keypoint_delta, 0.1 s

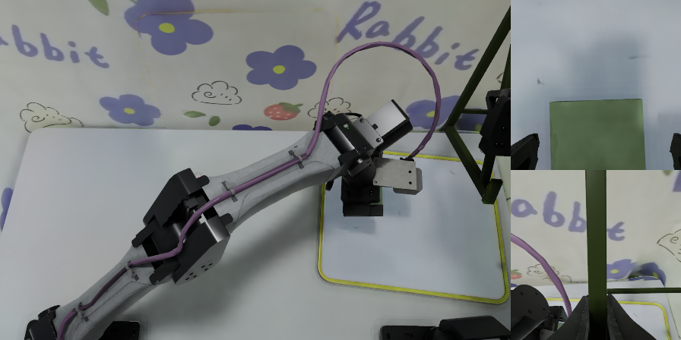R 299 388 248, 5 58 82, 100 0 -6, 9. L 215 672 223, 46 89 -6, -13 0 -99, 89. Camera 715, -1 93 37, 100 2 0

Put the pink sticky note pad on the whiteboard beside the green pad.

R500500500509500499491500500 L469471507489502502497504484
